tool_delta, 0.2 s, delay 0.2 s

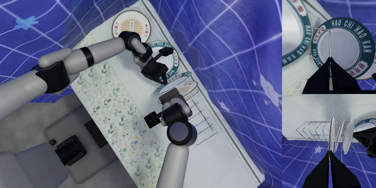R 134 771 -3, 30 95 1, -49 15 86, 3. L 96 892 93, 57 63 -52, 54 -77 -33, 2. Camera 996, 0 100 5, 100 0 0

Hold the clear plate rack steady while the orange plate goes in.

R496508517500500499497 L500500500500500500498
